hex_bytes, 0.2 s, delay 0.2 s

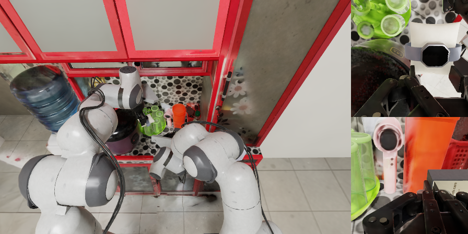R -20 983 675, 29 19 94, 96 -9 -28, 4. L -204 795 623, -1 100 0, 50 0 -86, 53. Camera 1075, -1 78 63, 100 1 0

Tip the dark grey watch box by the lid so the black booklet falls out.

7FA7F87F38048157DDFF3800800800800800800D81
